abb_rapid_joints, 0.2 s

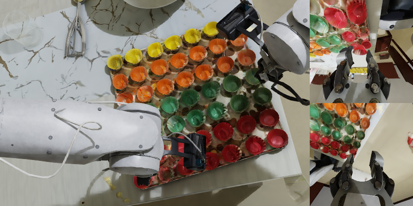R joints -1 -14 -4 -114 -7 10 65, 388 -303 152, 23 13 -97, 51 -86 0, 51. L joints -16 -96 33 -96 -3 -2 -66, 263 -6 85, 3 21 -98, -98 19 1, 35. Camera 103 -218 874, 34 20 -92, -15 -95 -27
T_ROB_R: MoveAbsJ [-0.9,-13.9,-3.7,-114.3,-7.5,9.6,64.8], vmax, fine, tool0;
T_ROB_R: g_MoveTo 50.6;
T_ROB_L: MoveAbsJ [-16.0,-96.4,33.4,-96.0,-2.7,-2.2,-65.9], vmax, fine, tool0;
T_ROB_L: g_MoveTo 35.4;

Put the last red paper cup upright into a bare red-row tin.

T_ROB_R: g_MoveTo 52.0;
T_ROB_L: MoveAbsJ [-12.2,-106.6,34.3,-87.8,-5.0,2.1,-71.0], vmax, fine, tool0;
T_ROB_L: g_MoveTo 33.4;
